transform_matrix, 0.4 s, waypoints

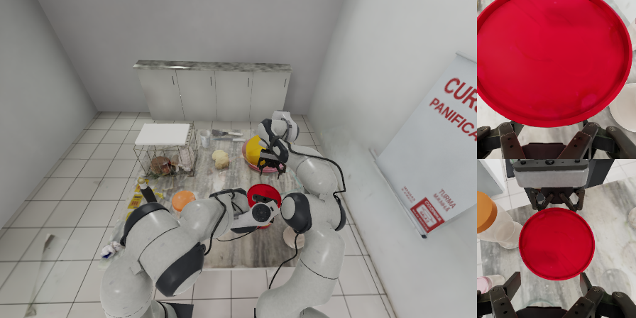R 617 -213 293, -40 8 -91, 21 98 -1, 88. L 455 -171 146, 42 -10 -90, -25 -97 0, 80. Camera -71 -50 1129, 70 1 -72, 5 -100 3
right matrix: -0.889 0.214 -0.404 0.617 0.200 0.977 0.078 -0.213 0.412 -0.012 -0.911 0.293; gripper: 0.088
left matrix: 0.872 -0.246 0.423 0.455 -0.222 -0.969 -0.104 -0.171 0.436 -0.003 -0.900 0.146; gripper: 0.080

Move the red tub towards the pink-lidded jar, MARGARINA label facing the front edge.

right matrix: -0.866 0.253 -0.432 0.628 0.244 0.967 0.077 -0.227 0.437 -0.039 -0.899 0.279
left matrix: 0.871 -0.250 0.423 0.480 -0.224 -0.968 -0.111 -0.180 0.438 0.002 -0.899 0.145
